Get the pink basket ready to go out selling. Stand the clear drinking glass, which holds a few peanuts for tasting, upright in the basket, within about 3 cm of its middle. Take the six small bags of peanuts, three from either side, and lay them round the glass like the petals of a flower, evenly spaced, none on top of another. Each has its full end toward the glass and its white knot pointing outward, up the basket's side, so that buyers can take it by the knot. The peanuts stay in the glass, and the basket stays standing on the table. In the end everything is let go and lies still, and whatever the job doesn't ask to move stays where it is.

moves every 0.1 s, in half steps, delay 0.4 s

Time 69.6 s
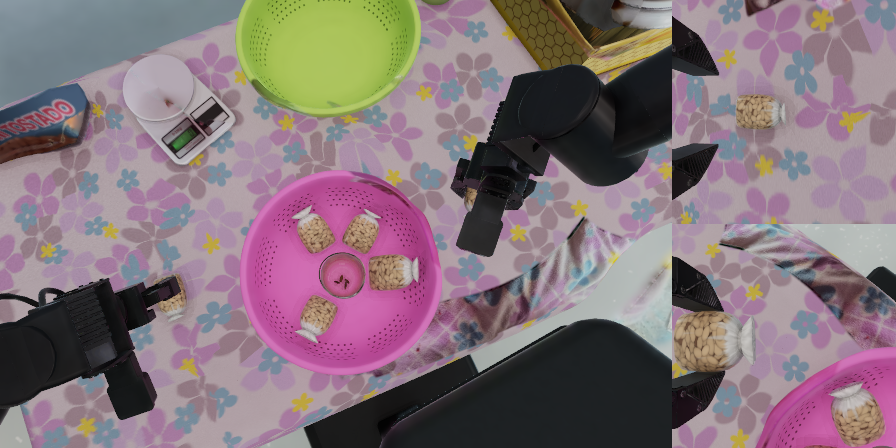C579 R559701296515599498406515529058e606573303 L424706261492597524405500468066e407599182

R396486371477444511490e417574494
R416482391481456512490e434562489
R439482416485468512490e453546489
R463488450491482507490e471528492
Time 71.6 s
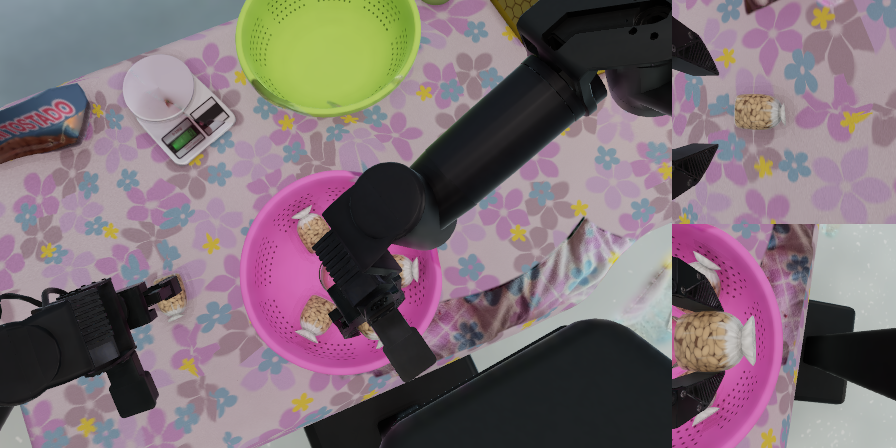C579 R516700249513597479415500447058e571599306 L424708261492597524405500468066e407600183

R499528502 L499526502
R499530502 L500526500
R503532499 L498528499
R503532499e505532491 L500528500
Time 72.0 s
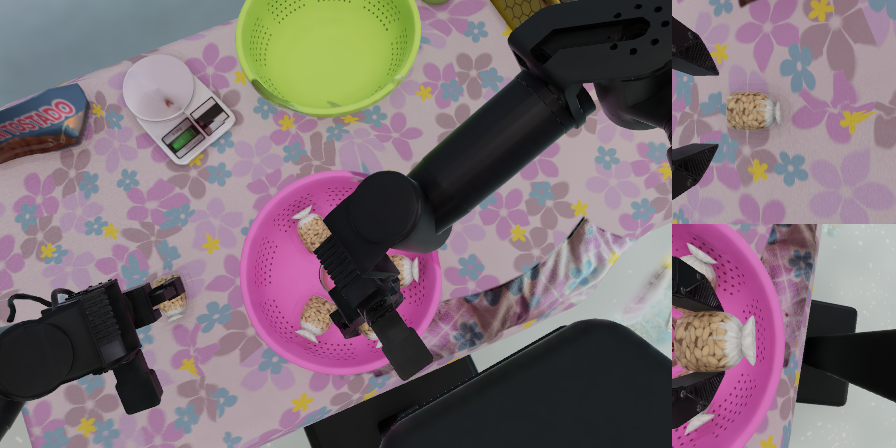C579 R516705249514597479416500446058e571604305 L424712261492597524405500468066e407601184

R504530499e508534490 L499528502498502499500
R503530499 L499528502
R502530501 L497526501
R500530500 L498526499
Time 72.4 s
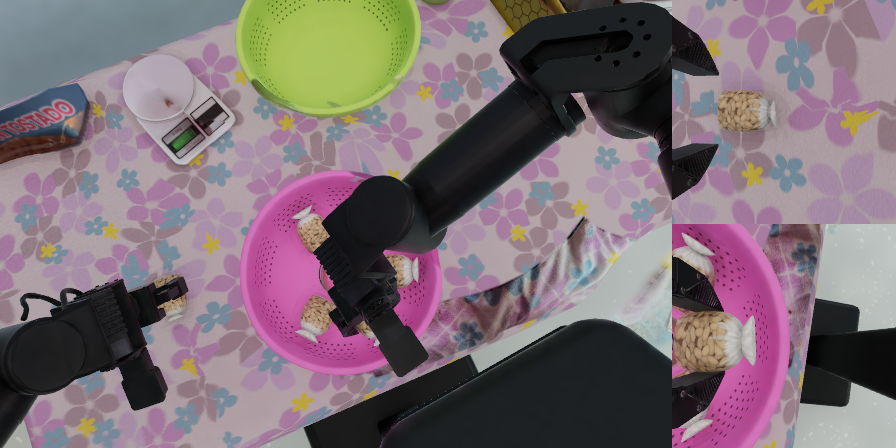C579 R516711249513597479416500446058e570608304 L424718262492597524405500468066e407604186

R503530499 L500528500
R502530501e506530489 L500528500
R504532501e509534488 L501528498
R503530497 L500528500
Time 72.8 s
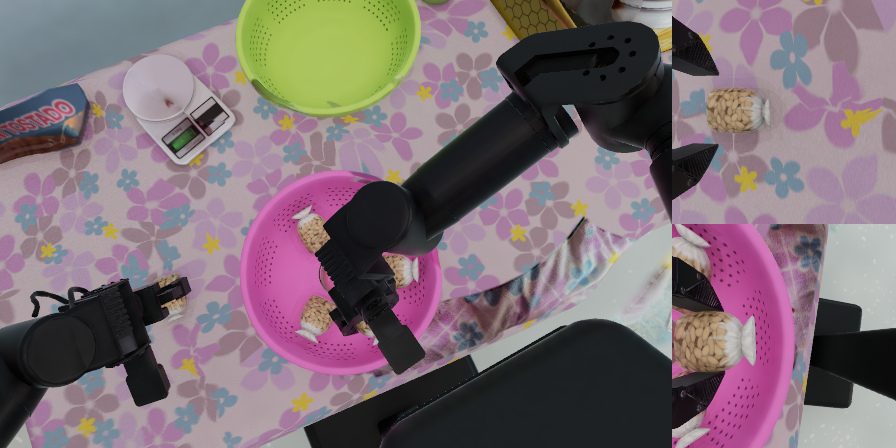C579 R516717249513597479415500447058e571613302 L424723262493597523405501469066e408606189

R502530501 L501528498
R500530500 L501528498
R503530499 L501528498
R503526499e507528488 L500526500
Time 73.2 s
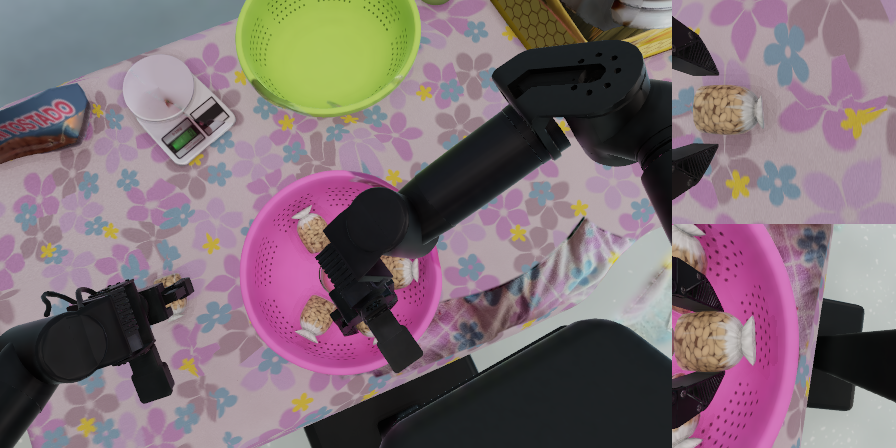C579 R516723249514597479416500446058e571618300 L424728262493597524405501469066e408608191

R502522501e509528486 L500522500
R503514499498502499514 L500514500499500502473
R503506499498502499509 L500506500499500502473
R504504499498500499507 L498502499500500500479
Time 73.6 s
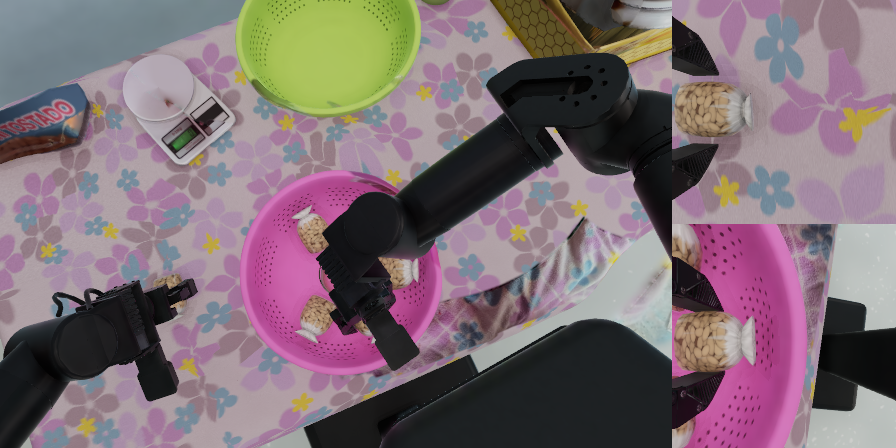C579 R516727249513597479415500447058e570620299 L424733262493597523405501469066e409610192

R501504503 L498502499500500500487
R501492504e514510497 L498490499500500500488
R501480503e519506500 L498478499500500500488
R501472498 L499468502
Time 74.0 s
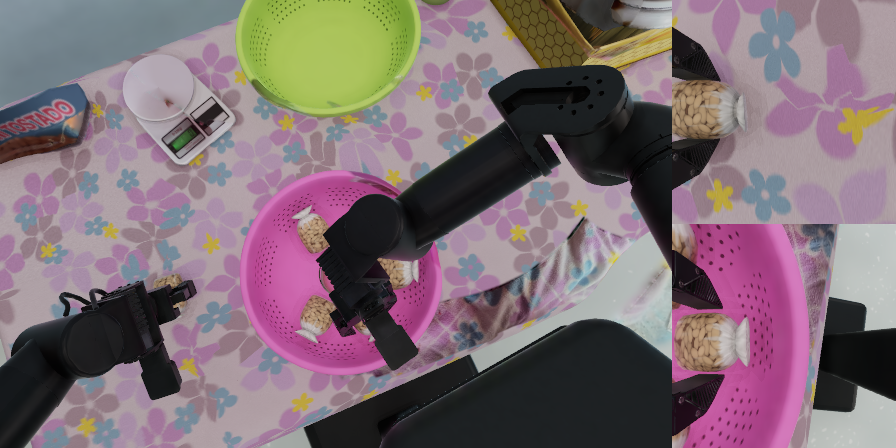C579 R516730249514597478416500446064e571624297 L424735262493597523405500469053e409612194

R500472500 L497464509
R499472504 L497464509
R499472504 L495464509
R499470504 L497464509502504501490
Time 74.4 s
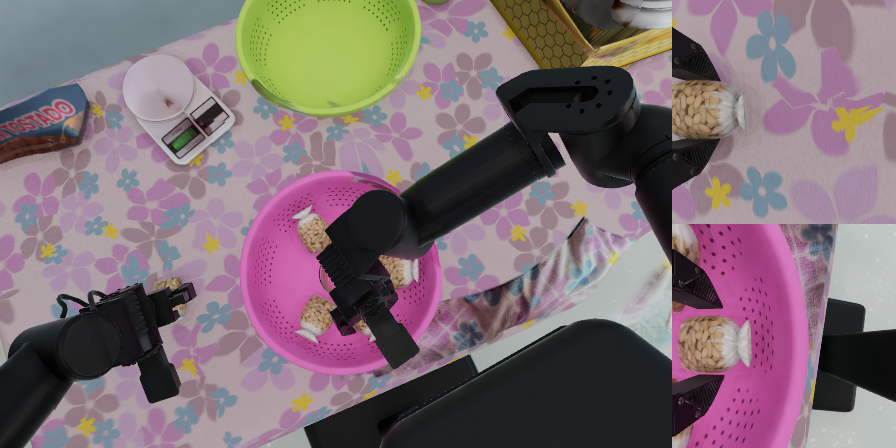C579 R516728249514597478416500446065e573625297 L424734261493597522405500469053e409611193

R501470504 L497464509502508501490
R500472506502508501500e522500504 L497462509502514501490
R500472506502516501500e531504503 L497462509502520501490
R502472501500524500500 L496462511502522501490
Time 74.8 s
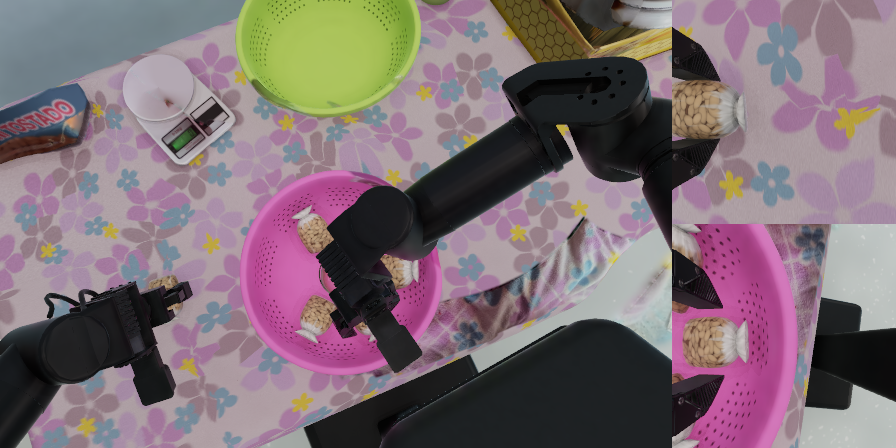C579 R516722248514596477416500446065e575623298 L424728261493597522405500470053e408608190

R503472499498526499500 L498462512504522501490
R504472501500526500500 L498462512504522501490
R505472504500526500500 L499462508503522499490
R506472502500524500500 L496462511503522499490
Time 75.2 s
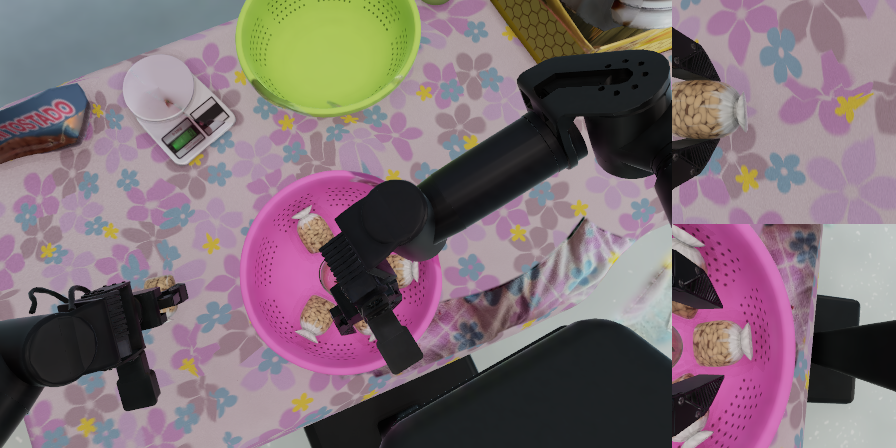C579 R516717249512597478412500453065e579622299 L424722261496597522402500481053e407605189

R507474505500524500500 L496462511502522501490
R507474505499524502500 L497462509504522501490
R508474507498524499500 L498462510504522501490
R508474507498524499500 L497462508502522501490
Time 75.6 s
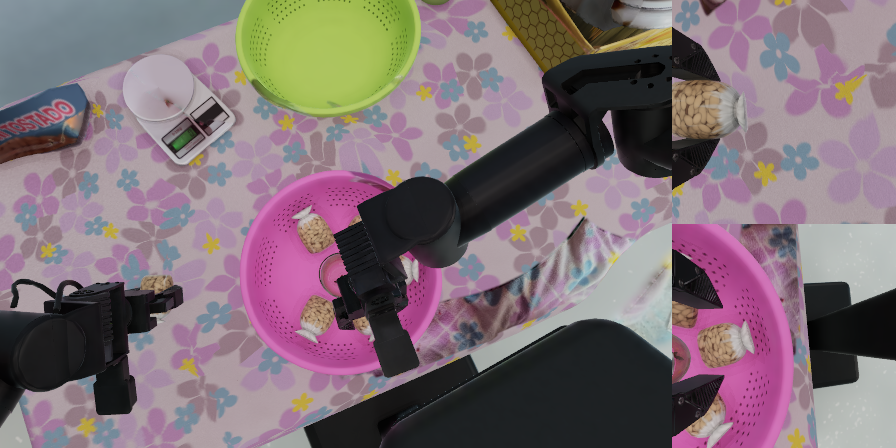C579 R517711250508597476404500471065e586622300 L424716261500597523400501497053e407602188

R507474509500524500500 L498462510502522501490
R505484504500514500500 L498474512502512501490
R503494499 L498486510
L500494506
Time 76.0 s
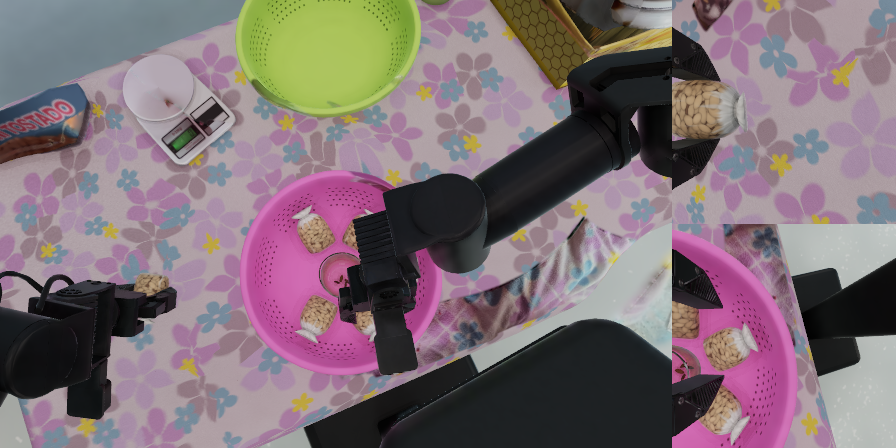C579 R518706251504597474401500488065e592621300 L424710261503597523401500514053e406599186

L501496504
L501496504
L500496506
L501496504
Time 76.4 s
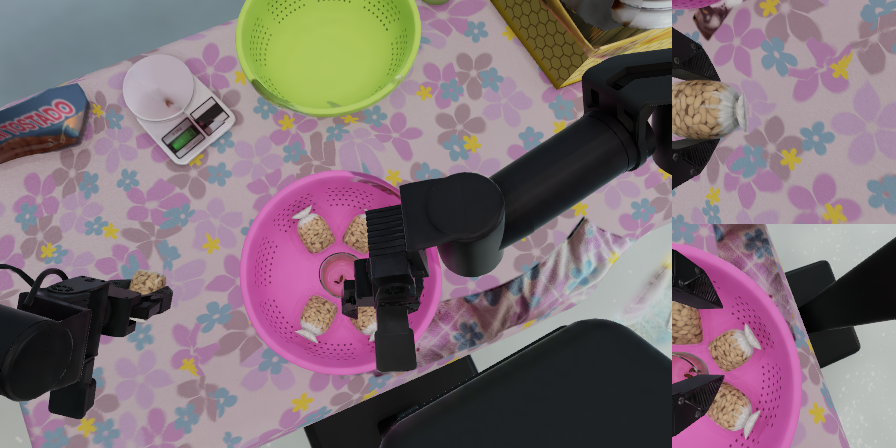C579 R518703251501597474400500496065e595621299 L424707261505597523402500521053e406598186

L499496502
hold
hold
hold
hold
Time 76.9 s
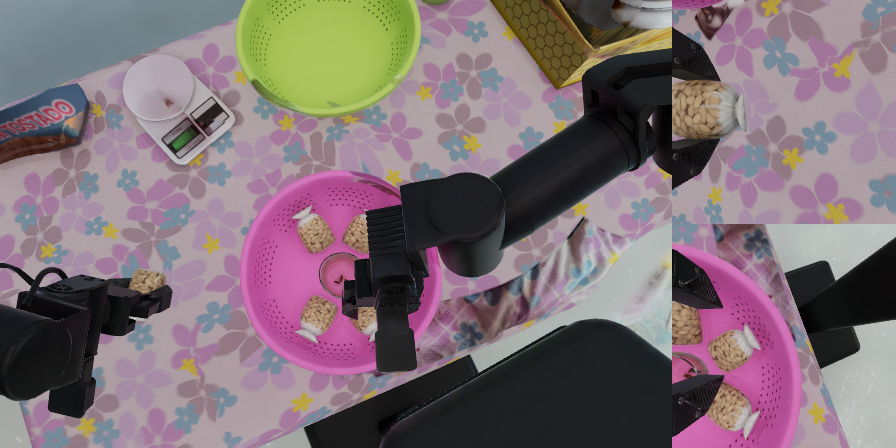C579 R518703251501597474400500496065e595621300 L424706262505597523402500521053e406598186

R510502514501506498500e511490504
R534510548504522495500e535466510
R567516596510544491500e565434515
R601514638516564486500e592408510
R627504667522578487500e610396495
R645492671526584488500e620398475
R651482652527584491500e615412458
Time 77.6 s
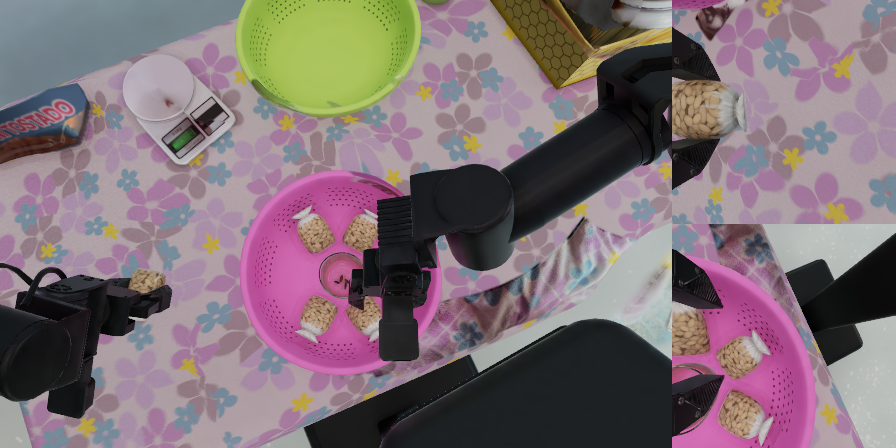C579 R523704257501597475400503507065e600616300 L424706262505597523402500521053e406598186

R642478619524576494500e599432449
R616478580519560494500e577454451
R572484547514536497500e546476466
R526492518506514500500e518490485
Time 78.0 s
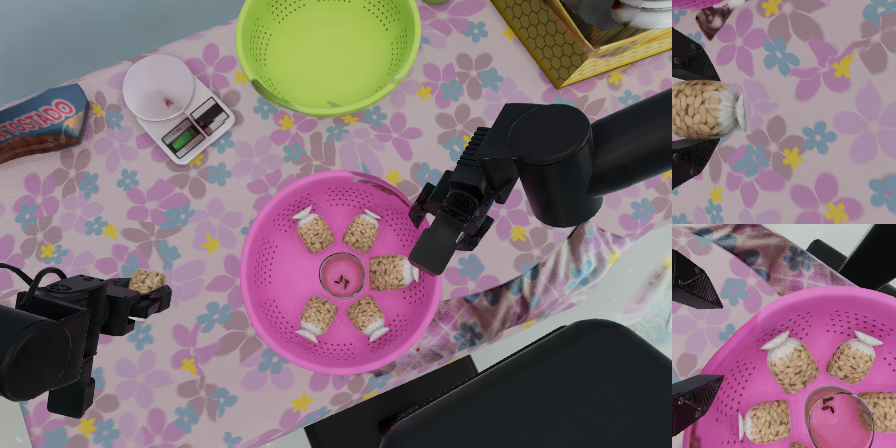C579 R549706287499599488420506559065e620599298 L424706262505597523402500521053e406598186

R505498504
hold
hold
hold
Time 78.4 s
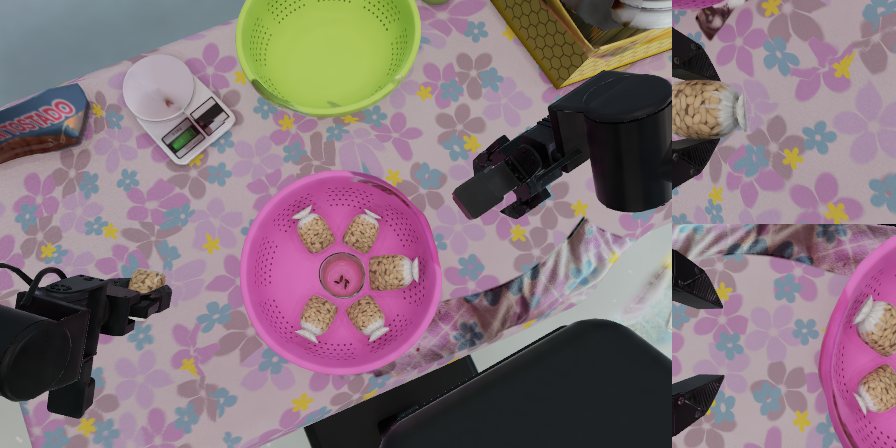C579 R568703301500600500446500584065e634591290 L424706262505597523402500521053e406598186

L509500505501502498490e501502504
L532500518501510498490e501504522
L565502532499520496490e500506547
L598500542498532495490e504508572
L619496547498540495490e509504593
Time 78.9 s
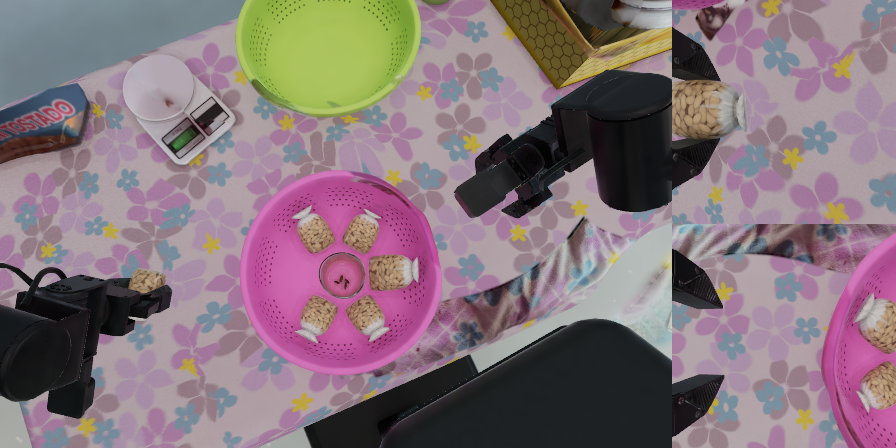C579 R568702301500600500447500585065e635590290 L424706262505597523402500521053e406598187

L636490547497548497490e516500610
L643488539496554499490e526492622
L643484528495560502490e540482631
L629484513492562510490e553472636
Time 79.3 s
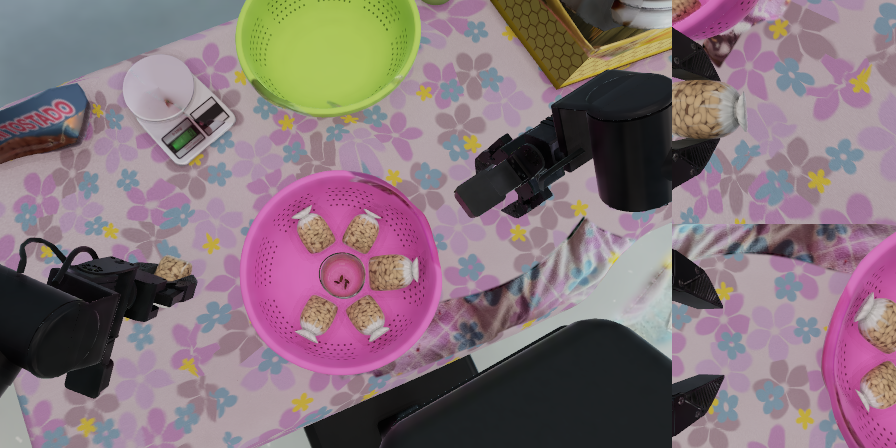C579 R568702302500600500447500585065e635590290 L437706268511597521407503536053e407599196

L614484503493564514490e566462634
L594484491493564519490e578454626
L567486484493560525490e587450614
L545488482492556529490e594448600
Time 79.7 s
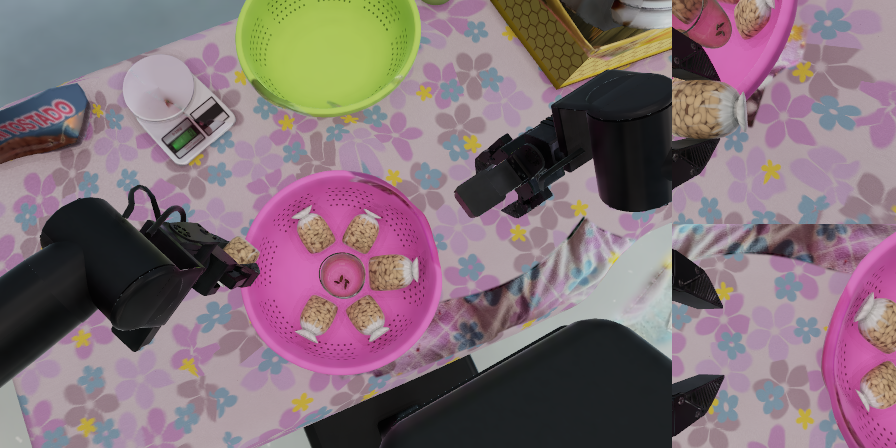C579 R568702302500600500447500585065e635590290 L464704274517598512426505567053e413597219

L524488481494552530490e597446586
L507488486495546530490e593448567
L491488488496540528490e585456552
L488490493498532525490e573464539
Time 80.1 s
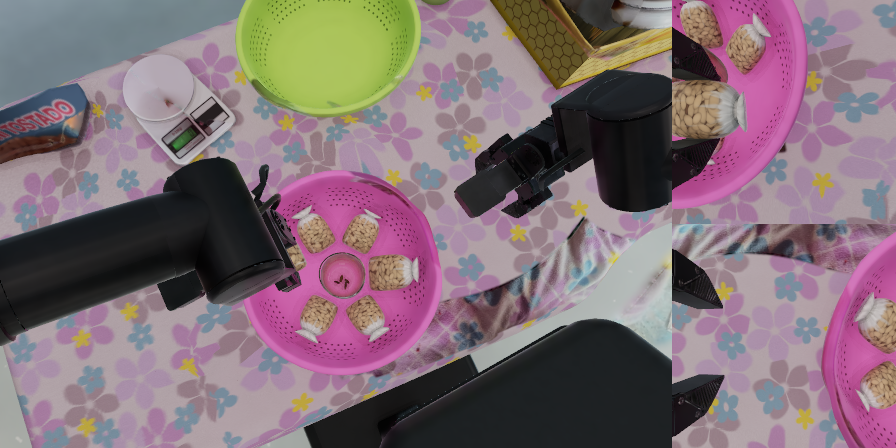C579 R568702302500600500447500585065e635590290 L480701272509600502455502589053e425589240

L484492496499522521490e556474527
L490494498499514515490e537484515
L494498498500506506490e517494506
hold
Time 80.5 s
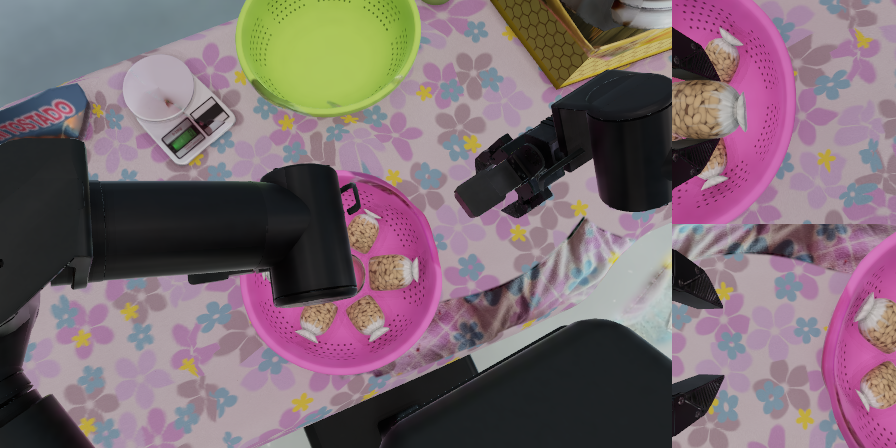C579 R568702302500600500447500585065e635590290 L483699269487599498488500599053e443579255

hold
hold
hold
hold
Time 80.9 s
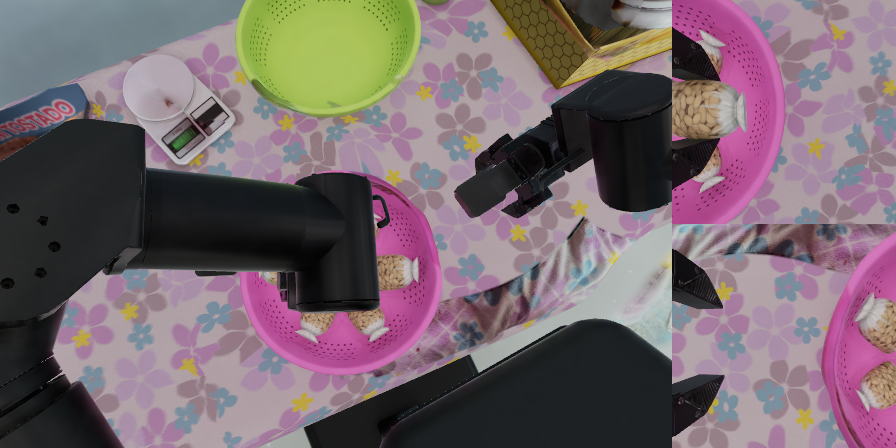C579 R568702302500600500447500585065e635590290 L481697269479598499496500600053e450576258

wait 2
L500512500
L500522500
L500530500
L501530498e489544500
L501530498e487548500
L507532492
L506530496
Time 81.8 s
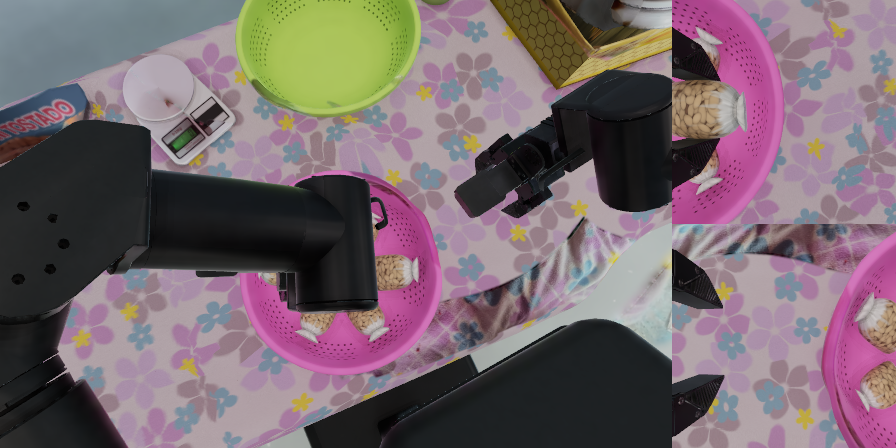C579 R568702302500600500447500585065e635590290 L481700269479598500496500600053e450578258

L503530499
L501530498
L499532496e495538496
L501530496e493540495
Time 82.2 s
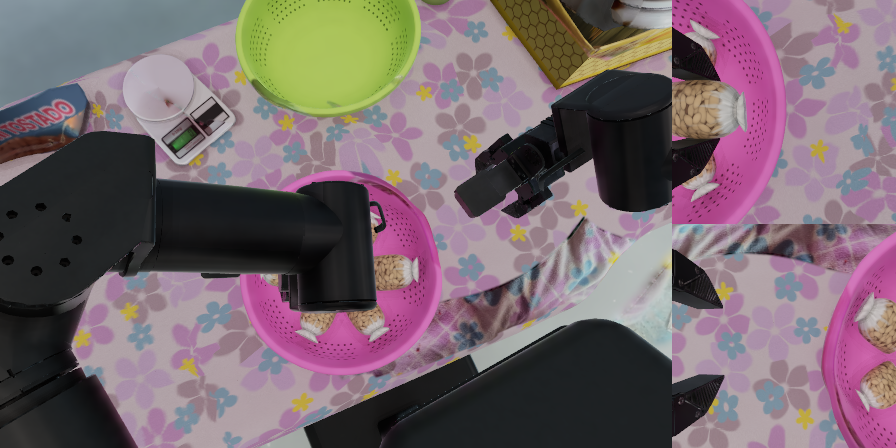C579 R569702302500600500447500585065e635590290 L481705269479598500496500600053e449585258

L505532491
L504530495
L501530496
L499530496
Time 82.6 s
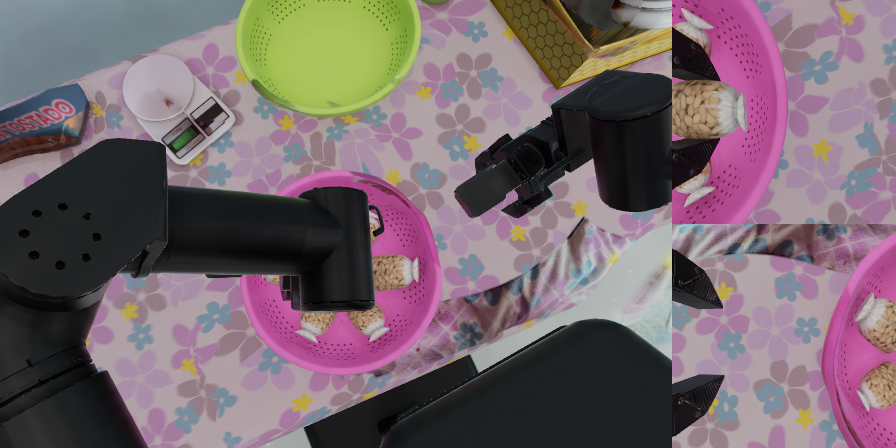C579 R569702302500600500447500585065e635590290 L480711269479598500497499600053e450590258

L499530496e498534495
L499530496e496536492
L505532493
L504530495
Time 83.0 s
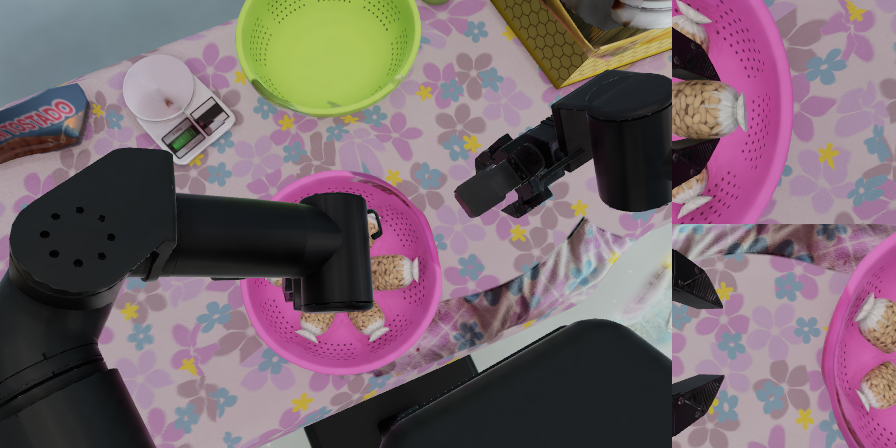C579 R569702302500600500447500585065e635590290 L481716269479598500496499600053e450595258

L502530494
L500530494
L499532496e499534491
L499530496e497536490
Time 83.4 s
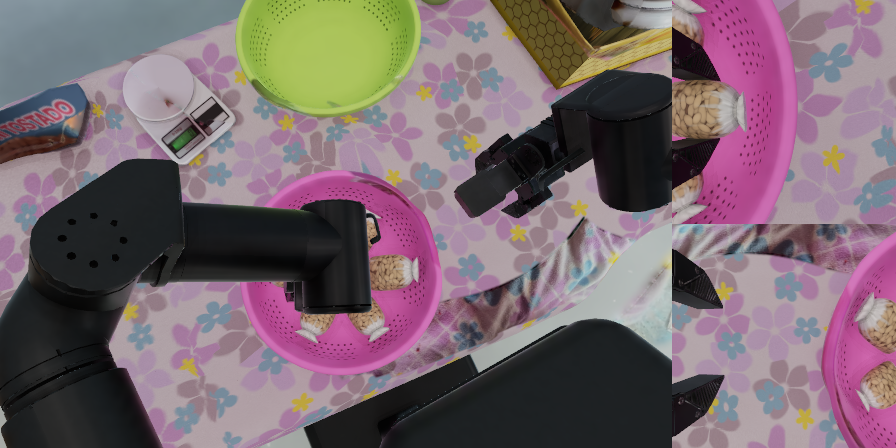C579 R569702302500600500447500585065e635590290 L481722269479598500496499600053e450601257

L503532491
L502526494
L501522496
L499514496498500499514
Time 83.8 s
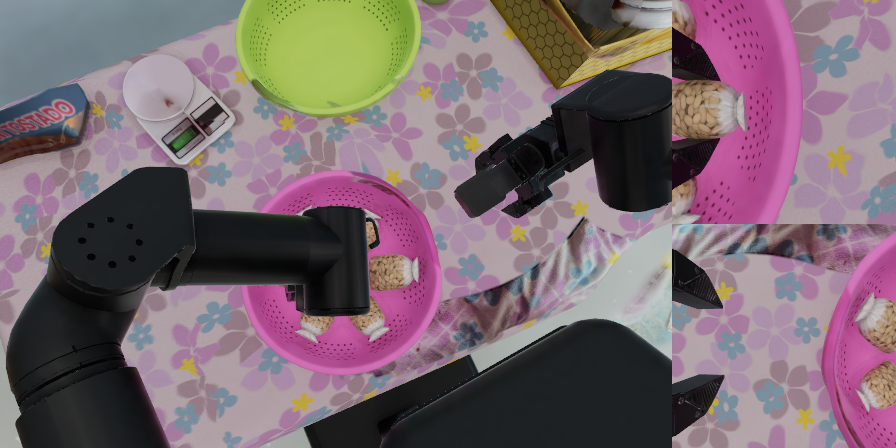C579 R569702302500600500447500585065e635590290 L481727269479598500497499600053e451605257

L501508496498500499509e495518492
L499504497500500500506e491518490
L505504493
L504490495
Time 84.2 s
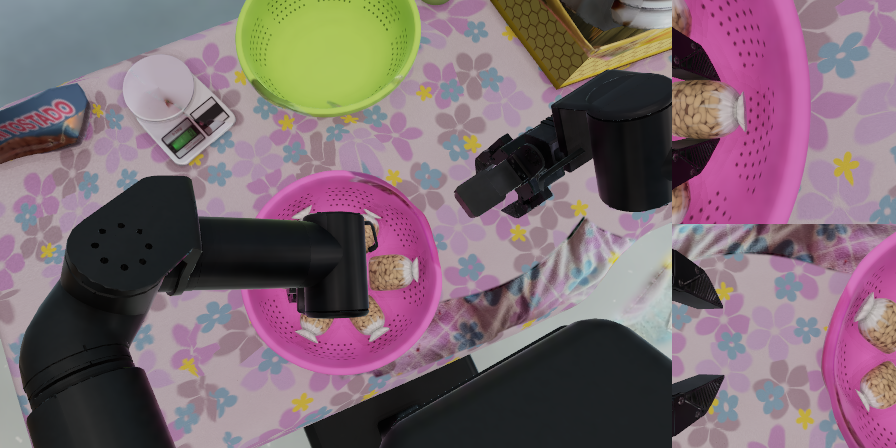C579 R569702302500600500447500585065e635590290 L481731269479598500496499600053e451609256

L503478499
L501470504
L499468504
L499468504
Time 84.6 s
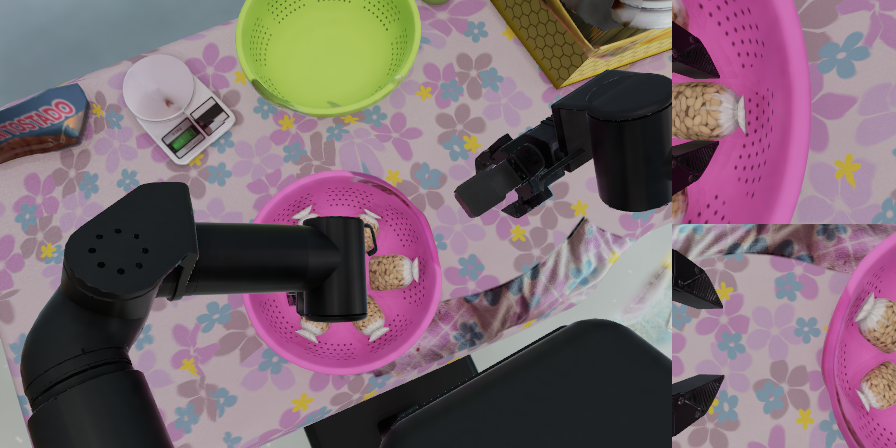C579 R569702302500600500447500585065e635590290 L481732268479598499496500600061e450610255

L498470506
L500470506
L501468504
L501468504
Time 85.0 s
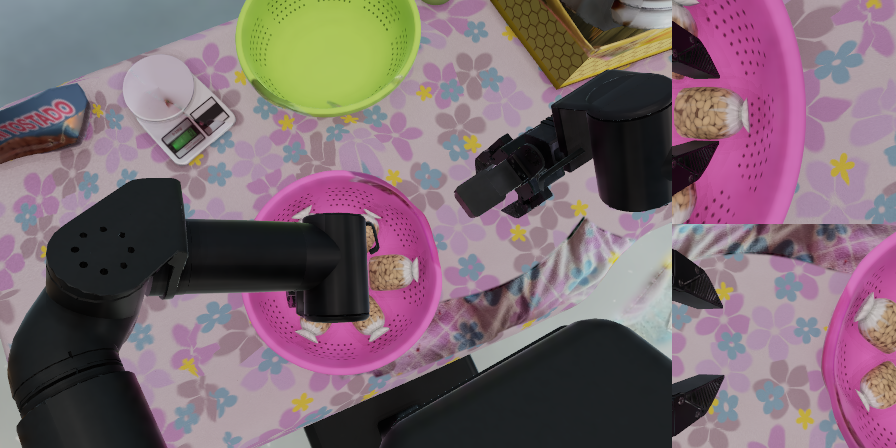C579 R569702302500600500447500585065e635590290 L481727268479598499496500600061e449608255

L498470506
L496470505
L495468502
L493470502e494466504
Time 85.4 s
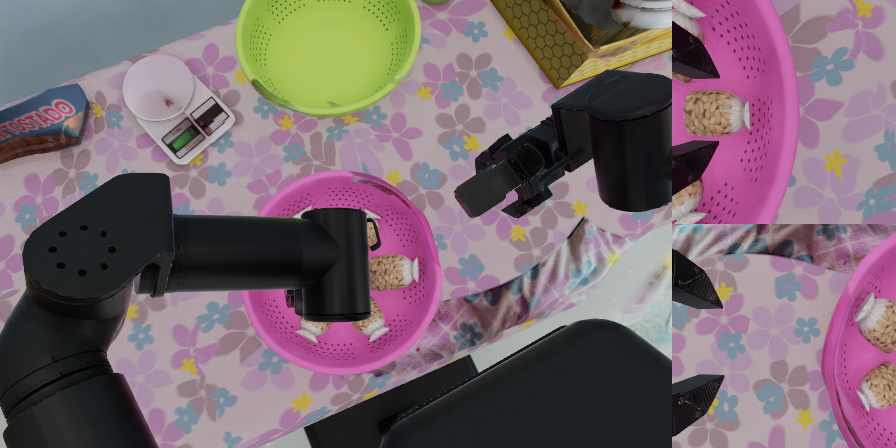C579 R569702302500600500447500585065e635590290 L481721268479598499496500600061e447604255

L490470503e496462505
L482470504
L481474500
L481476495
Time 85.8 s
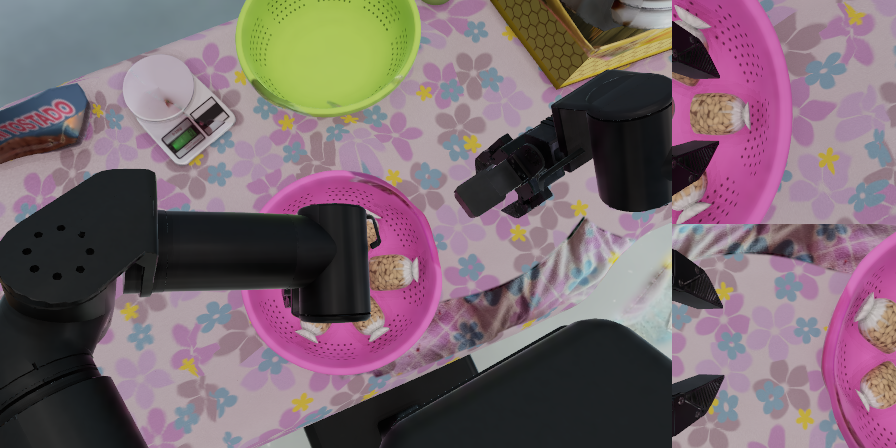C579 R569702302500600500447500585065e635590290 L481716267480598499496501600061e446601255

L481476495
L480476497e491464497
L478478496e491460497
L480484503
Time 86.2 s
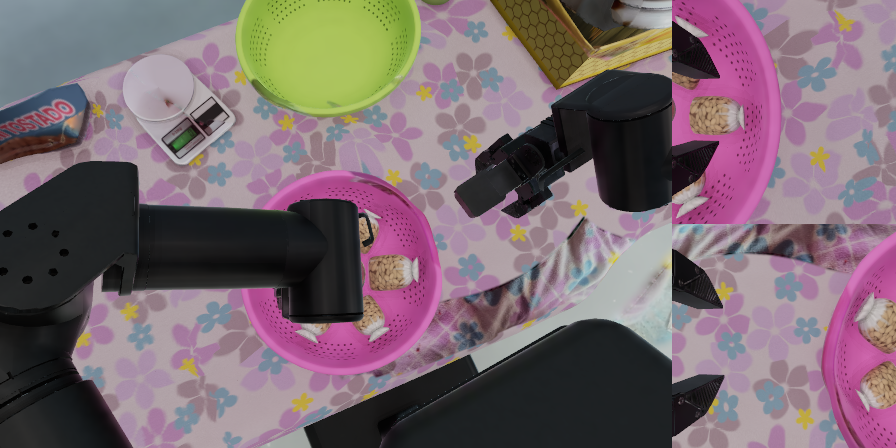C579 R569702302500600500447500585065e635590290 L478711267480598499496500600061e444594255

L490494503
hold
hold
hold
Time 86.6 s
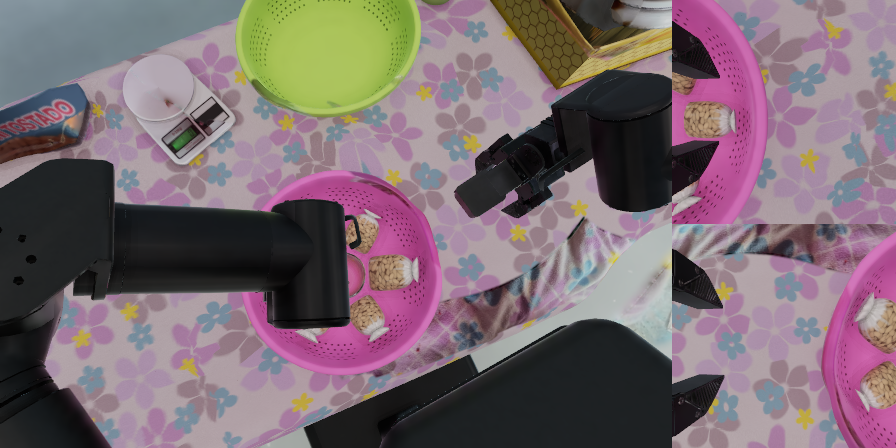C579 R569702302500600500447500585065e635590290 L475707265480598499496500600061e441589254

L487500495499494502500e493498495
L454500486497482501500e473486482
L412498473497464501500e446468461
L380492461500444500500e423452436
L370486453505428498500e412444415
L375482453510414495500e410444395
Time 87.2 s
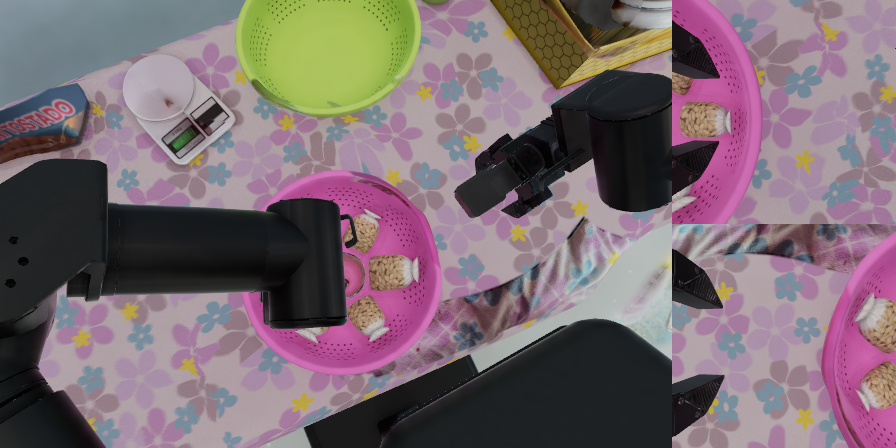C579 R569702302500600500447500585065e635590290 L473706264480598498493501600061e439587252

L390480456513406492500e416452380
L412482468518406492500e428464374
L432486478518410492500e441478379
L449490484518422492500e456490391
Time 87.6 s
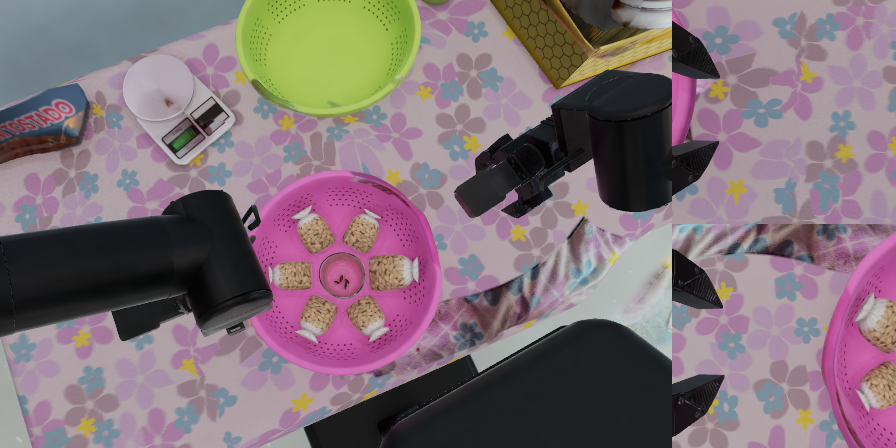C579 R569702302500600500447500585065e635590290 L453705254485598490454502589061e426579240

L462494493515438495500e470498413
L478496496508462496500e484502445
L489498500503486497500e493502478
L495498502
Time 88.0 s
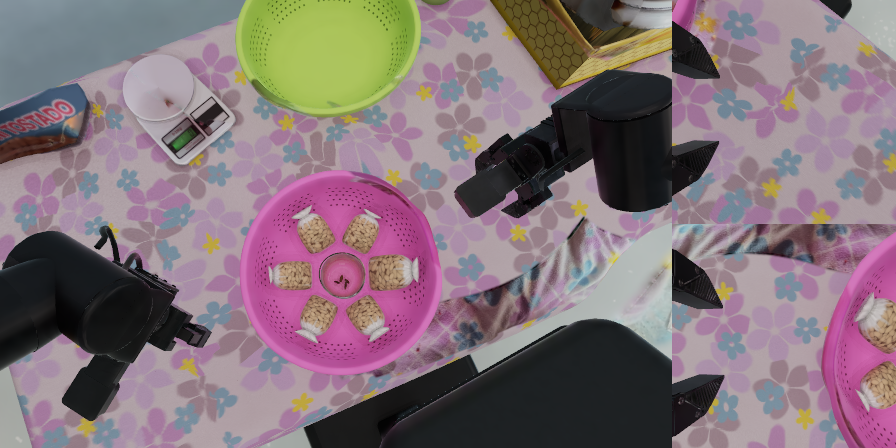C579 R569702302500600500447500585065e635590290 L438703247497600495410499544061e413573218

hold
hold
hold
hold
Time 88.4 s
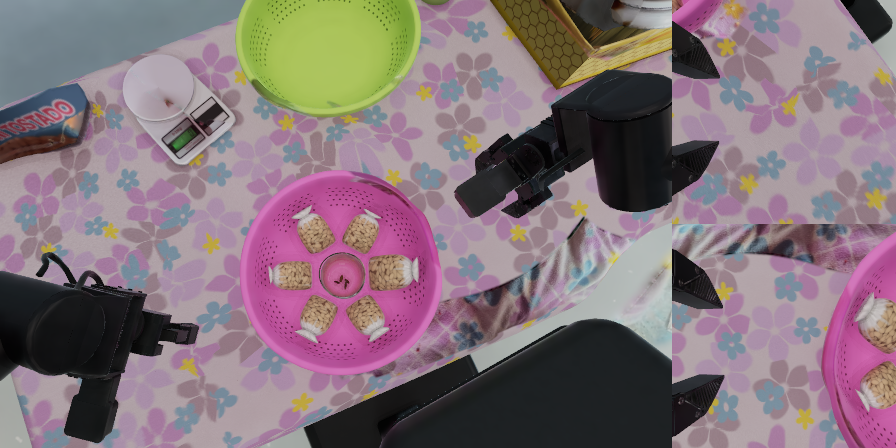C579 R569702302500600500447500585065e635590290 L435702246500600500403500522061e409573208

hold
hold
hold
hold
